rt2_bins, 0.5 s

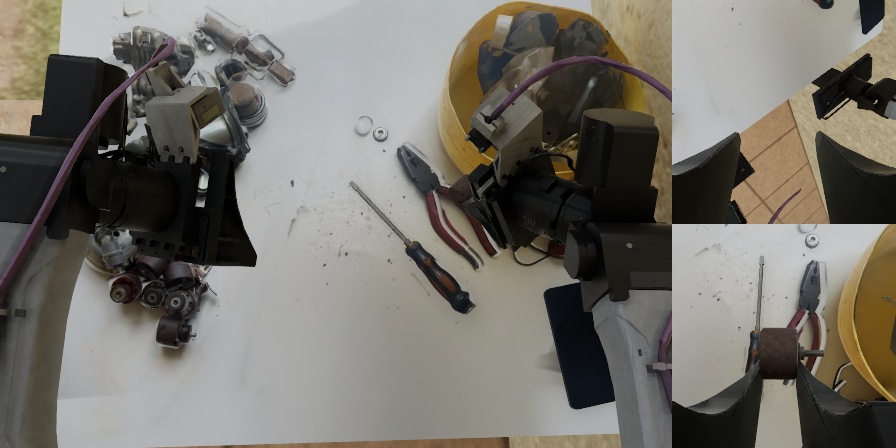R 350 -167 185, 49 54 -68, 67 -73 -9, 24. L 290 99 247, 7 -60 -79, -26 -78 57, 57. Camera 148 -6 953, 22 -1 -97, -3 -100 0

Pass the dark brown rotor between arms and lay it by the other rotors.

0 103 148 128 144 100 160 255 132 86 115 91 145 104 92
